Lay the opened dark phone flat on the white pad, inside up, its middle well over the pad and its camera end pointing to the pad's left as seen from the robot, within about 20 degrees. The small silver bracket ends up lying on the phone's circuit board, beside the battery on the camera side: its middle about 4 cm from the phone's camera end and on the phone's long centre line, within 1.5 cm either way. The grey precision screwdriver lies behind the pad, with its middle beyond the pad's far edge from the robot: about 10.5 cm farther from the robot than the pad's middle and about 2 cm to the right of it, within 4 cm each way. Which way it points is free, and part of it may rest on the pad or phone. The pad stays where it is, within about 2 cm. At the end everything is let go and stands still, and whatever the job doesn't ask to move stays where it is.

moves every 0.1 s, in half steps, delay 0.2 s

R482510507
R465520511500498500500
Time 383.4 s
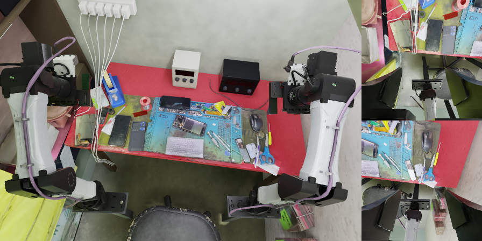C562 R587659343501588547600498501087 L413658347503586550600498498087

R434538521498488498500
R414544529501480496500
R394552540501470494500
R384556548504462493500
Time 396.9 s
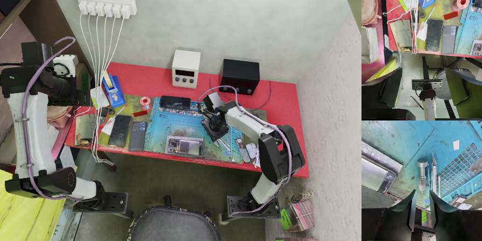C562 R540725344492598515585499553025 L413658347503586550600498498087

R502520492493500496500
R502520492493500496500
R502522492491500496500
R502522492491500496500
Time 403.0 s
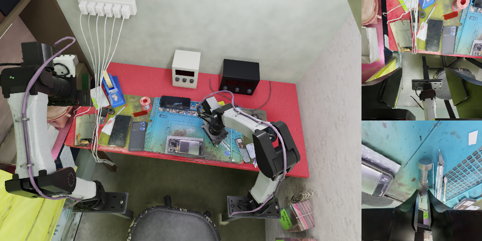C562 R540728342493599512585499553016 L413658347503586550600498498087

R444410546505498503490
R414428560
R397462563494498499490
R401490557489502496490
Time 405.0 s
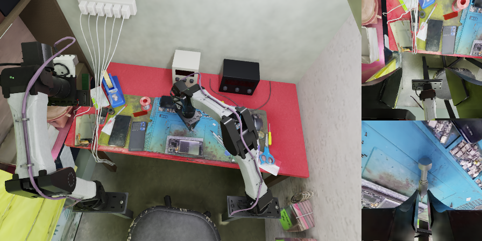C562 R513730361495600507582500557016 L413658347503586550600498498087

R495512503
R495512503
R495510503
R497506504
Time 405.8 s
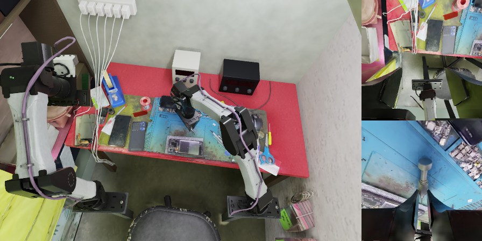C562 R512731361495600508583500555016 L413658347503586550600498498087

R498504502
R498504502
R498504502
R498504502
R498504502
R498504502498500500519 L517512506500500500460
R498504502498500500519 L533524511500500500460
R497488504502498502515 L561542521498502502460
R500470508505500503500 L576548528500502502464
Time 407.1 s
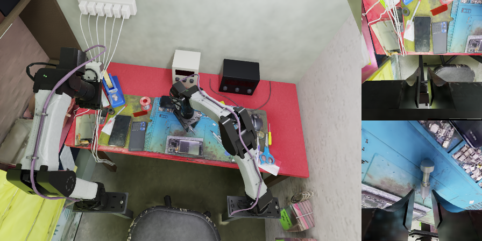C562 R511730362494599509583500555033 L432671350508590543599497487013

R616348452511524504540 L617590567495502505500
R657360440515532507540 L617594565493502505500
R677388434515534505536 L620592561495504505500
R669412443519532508514 L623586560495504503500
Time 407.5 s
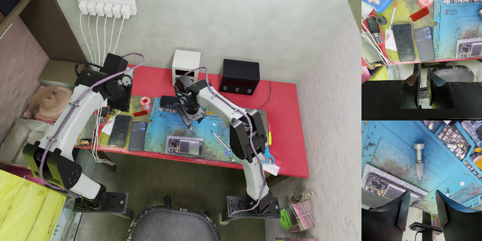C562 R522714357493599513588500548073 L453685358510593537598498480013

R640430455519522506508 L626578562498506502500
R618438461517514506500 L627574567500506500500
R587446473515504505500 L609588557500506500500
R568454475511498504500 L593604545498506502500
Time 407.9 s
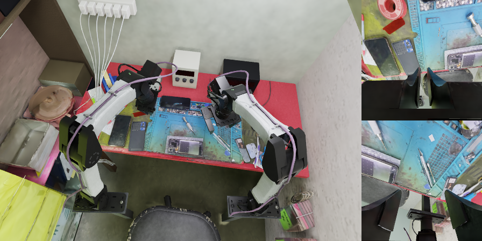C562 R547706348494598518595500531086 L474702365510595529596498473013

R539462481509494504500 L557606530
R520466484507492504500 L538600524502502500500
R509468486507494504500 L519576518
R509468486507494506500 L510566510
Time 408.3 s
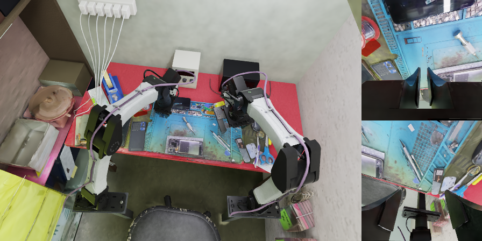C562 R555704347495598521595498530086 L485719370510596526595498469013

R507468485505496505500 L507548507
R507468485507496506500 L505532503
R505470487505498505500 L504522501
R504478489 L500520498
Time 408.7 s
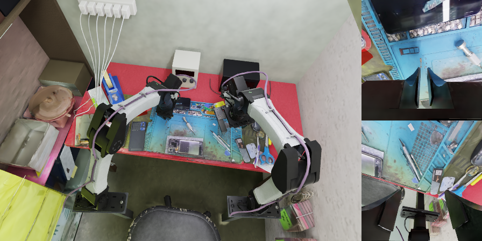C562 R555703347495597522595498531086 L486725371512595528595498469013

R502492490 L499520496
R502500492 L497520493495500505500
R499500496 L497520493495500505500
L497514493
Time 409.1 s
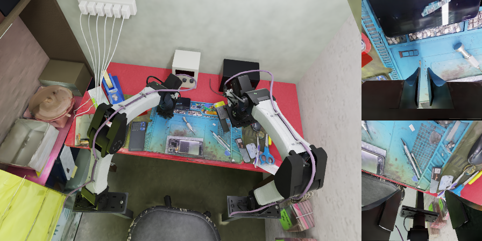C562 R556700346493597524595499532086 L486725372512595529595497469013

L497504495
L496498497
L496498497
L496498499
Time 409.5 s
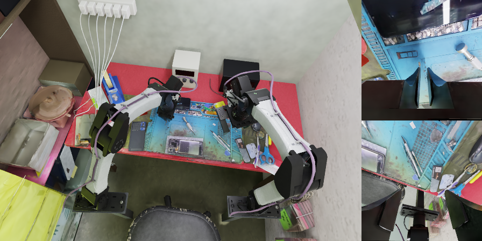C562 R556700345493597524595500532086 L486727371511596528595498469013

L496498497
L498498498
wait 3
L491504502500498500500
L485510505498496502500
L485514503498496502500
L485520501495496503500
L488522498495496503500
L488524498495498503500
L490522498495498503500
L490520500
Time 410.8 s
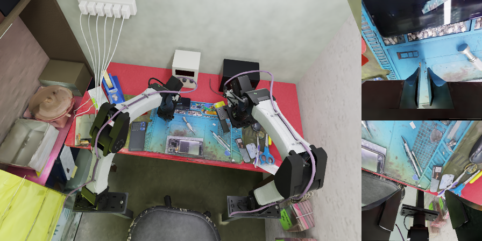C562 R556700345493597524595500532086 L486729371510596527595499470013

L490522500495498503500
L490520500
L490520500
L490518500495498503500
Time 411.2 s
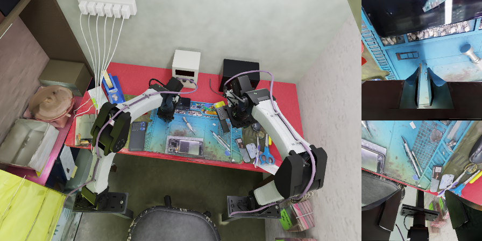C562 R556700345492597524595500532086 L486730370509596525595499470013

L490520498495498503500
L490522500495498503500
L492520500
L492520500
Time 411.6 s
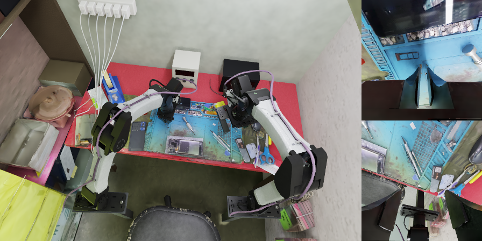C562 R556700346492597524595500532086 L485731370508597525595500470013

L492520500
L491520502
L492520500
L492520500
L492518500
L492518500
L498498502500500500500
L504476503505500497500
L498476510
L494476517
L494478517502498498500
L495482515
L497484514
L498484510
L500484508
L500484510
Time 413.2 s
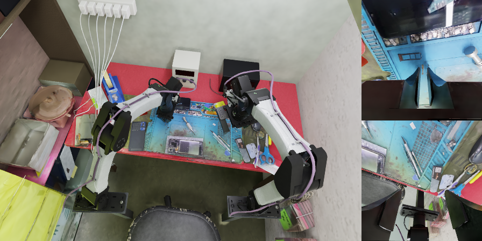C562 R556700346492597524595500532086 L485731371508597524596500471013

L500484510
L500484510
L500486508
L501490504
L502492500
L502494500
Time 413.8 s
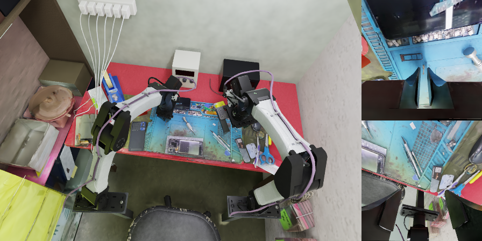C562 R556700346492597524595500532086 L484730372508596525596499471013

L502494500
L502494500
L502494500
L502494500
L502494500
L502494500
L502494500
L502496500
L502496500
L502496500
L502496500
L502496500
L500496500
L500496500
L500496500
L500504498500502500500
L497510495498504502500
L497516495
L495520493
L496524491495502503500
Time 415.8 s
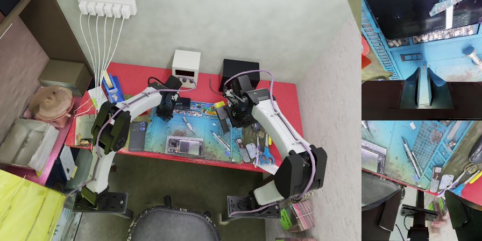C562 R556700346492597524595500532086 L484730372508596525595500470013

L494528491493502503500
L494528491493500503500
L496526491493500503500
L496526489493500503500
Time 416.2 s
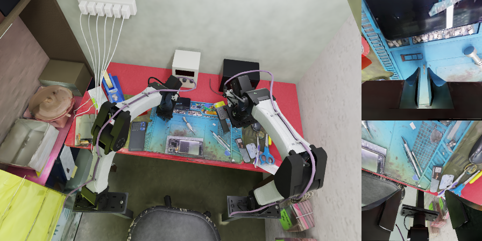C562 R556700346492597524595500532086 L484730372508596525595500469013

L496526489493500503500
L496526491493500503500
L496526489493500503500
L496526489493500503500
L496524491493500503500
L497520493
L498514498
L498510498
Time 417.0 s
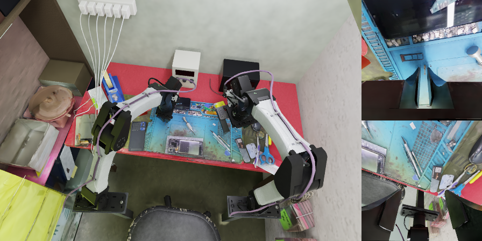C562 R556700346492597524595500532086 L484731371507597523595501469013

L498508498
L498510498498500502495
L498510498498500502495
L498508498498500502495
L496508499500500502495
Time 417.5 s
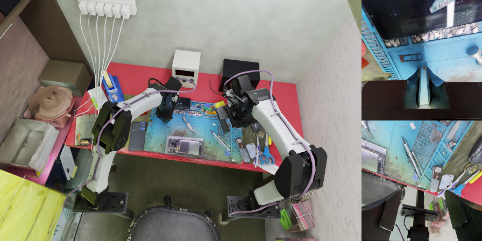C562 R556700346492597524595500532086 L484731371508597523595500469006

L496508499
L496510499
L496508499
L496508499
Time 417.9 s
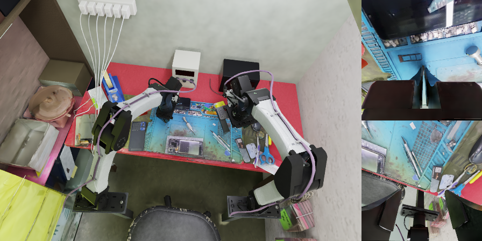C562 R556700346492597524595500532086 L484731371508597523595499469003

L498494502502500500506
L499482504504500499500
L501460506509500496500
L504436511516500493500
L505404505514496493500
L508372500514494493500
L525358468514486491500
L541354439515480489500
L553378401513476488500
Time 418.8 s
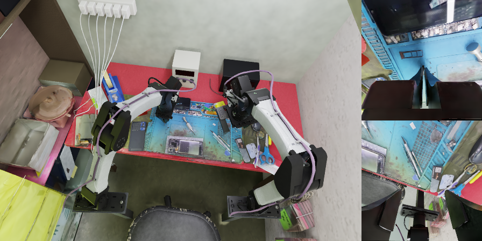C562 R556700346492597524595500532086 L484727370507597523596500471003

L557410379508474489500
L548446373504472493500
L544462384506468493500
L534482415508470491500
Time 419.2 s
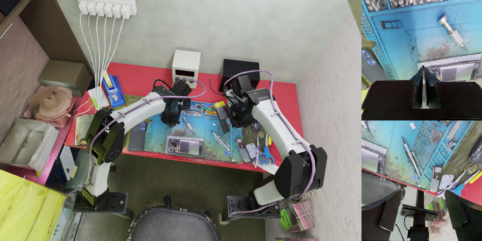C562 R556700346492597524595500532086 L494718352507597525597499477003

L526494442511472488500
L519496479513476486500
L521492506516482483500
L524470521518488481500
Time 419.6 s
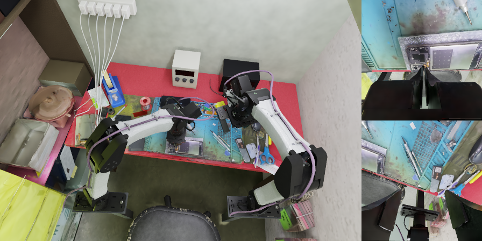C562 R556700346492597524595500532086 L496725336500598521599503485003

L524460523516492483500
L522454523515494485500
L518454520513494486500
L517454518513494486500
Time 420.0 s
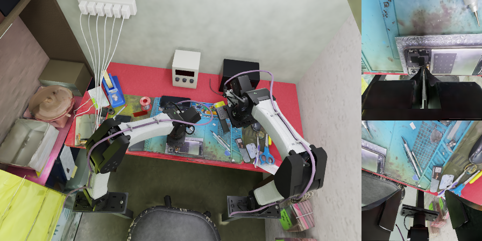C562 R556700346492597524595500532086 L496727336501597523599501488003

L517454518513494486500
L515454515513496486500
L514460513510498490500
L508474510507498493500
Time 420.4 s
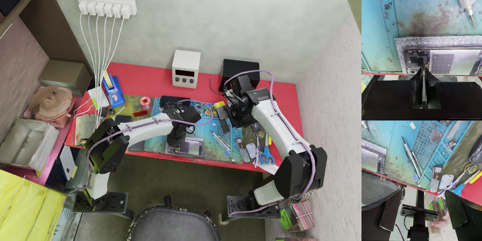C562 R556700346492597524595500532086 L497725337504597526599499490003

L505492505
L504500503
L504500501
hold
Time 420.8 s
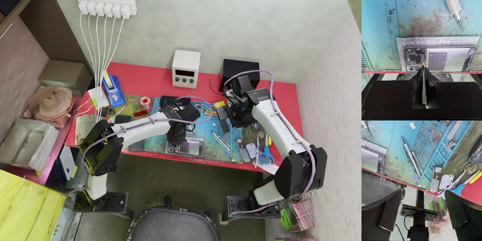C562 R556700346492597524595500532086 L498722339506596529600496491003

hold
L501506506498500502500
L498512508
L497520505495502505500
L492532498492502509500
L491538496492502511500
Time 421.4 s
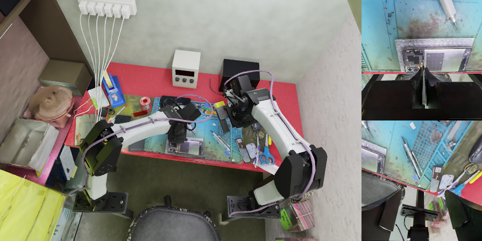C562 R556700346492597524595500532086 L499721339507595530599495491003

L489546494489502512500
L487548493489502512500
L487548493489502512500
L487542493490502510500
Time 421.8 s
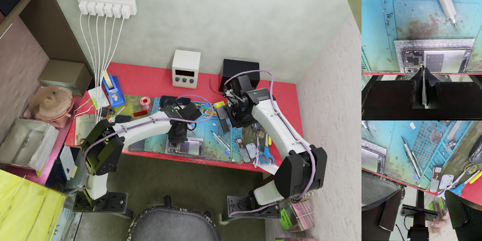C562 R556700346492597524595500532086 L499722340506596529600496491003

L487542493490502510500
L487538493492502511500
L489534492492502509500
L489532492492502509500
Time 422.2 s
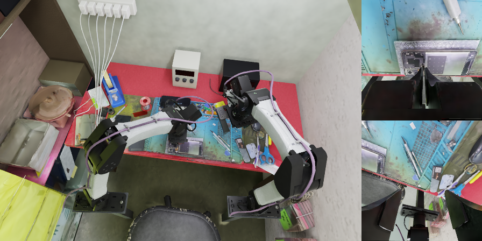C562 R556700346492597524595500532086 L499724340505596528600497491003

L489532494492502509500
L489532494492502509500
L489532492492502509500
L491526494493502507500
L493516494495502505500
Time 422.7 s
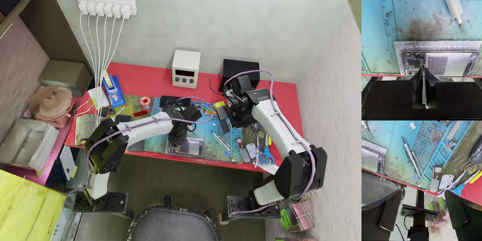C562 R556700346492597524595500532086 L499726339503596527600499491003

L495506497
L497502495
L499502496
L499502496
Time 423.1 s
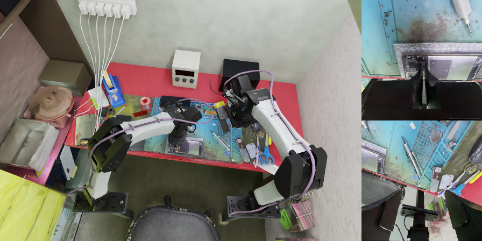C562 R556700346492597524595500532086 L498728339502597526600501491003

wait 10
L498502498500500500514
L498502498500500500514
L500488500503500496510
L504474503506500493500
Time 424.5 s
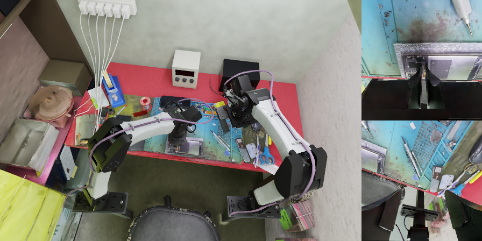C562 R556700346492597524595500532086 L498728339502597526600501491016

L502444502503500495500
L501414504503500495500
L479378504499500496500
L456354505495500497500
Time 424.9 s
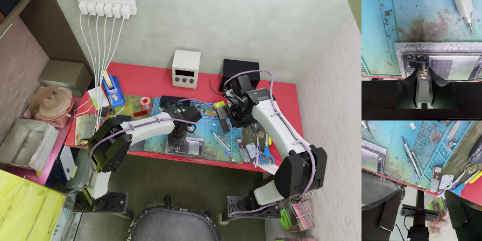C562 R556700346492597524595500532086 L498726339501597524600502491016

L429360500494500499540
L414376493493502503540
L422408482493504503540
L440426482496504501532
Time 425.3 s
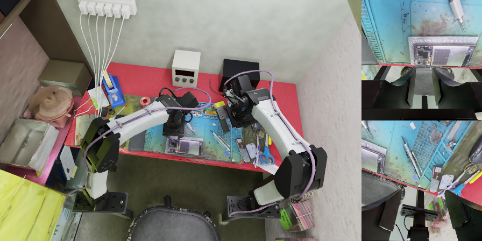C562 R556700346492597524595500532086 L490710342501597522600501493055

L466446485498504498524
L482454490503504496509
L493460494505504495500
L496462497506502493500
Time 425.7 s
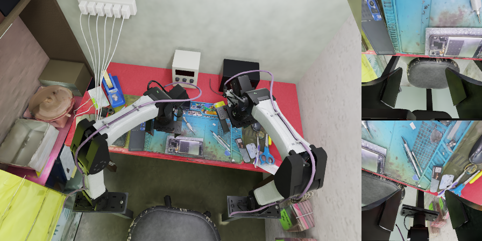C562 R556700346492597524595500532086 L484705340498598518600503491087

L496462497506502493500
L498462498506500493500
L498466500507500495500
L500476502505500495500
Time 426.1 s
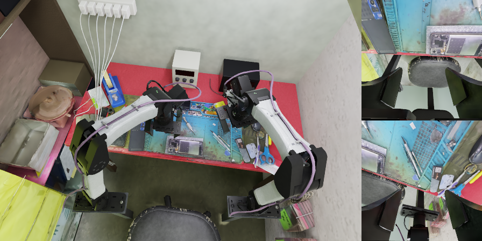C562 R556700346492597524595500532086 L483704340499598518599503490087

L500490502
hold
hold
hold
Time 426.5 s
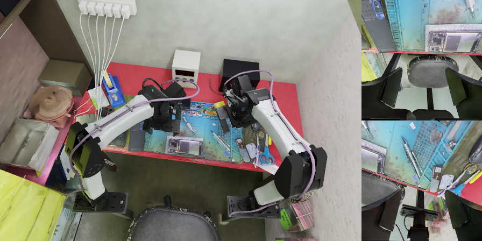C562 R556700346492597524595500532086 L483700340501598521600501490087

hold
hold
hold
hold
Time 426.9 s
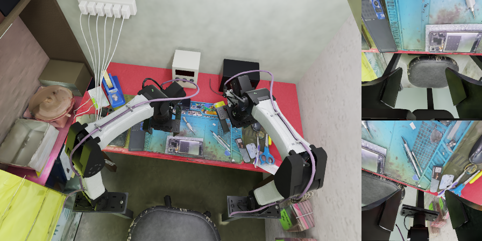C562 R556700346492597524595500532086 L483700340501598521600501490087

hold
hold
hold
hold
